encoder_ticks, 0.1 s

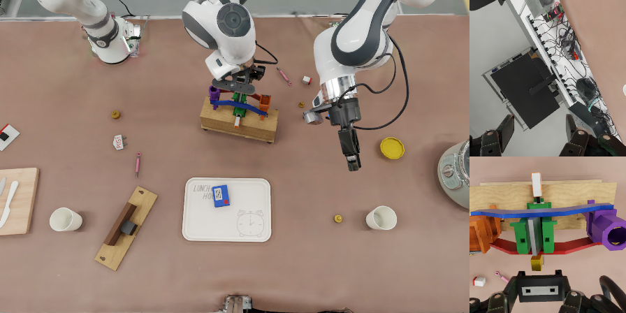R joints 45 19 12 -97 11 111 66, 296 24 240, -27 6 -96, -20 -98 0, 50. L joints -37 0 8 -132 113 137 -13, 625 314 325, 94 19 -30, -35 45 -82, 60. Camera 852 20 1050, -33 -2 -94, -1 100 -2
2562,2263,2184,941,2175,3307,2796,50,1624,2043,2136,549,3332,3610,1900,60

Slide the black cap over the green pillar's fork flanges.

2566,2283,2175,959,2153,3311,2806,10,1621,2038,2137,545,3331,3608,1901,60
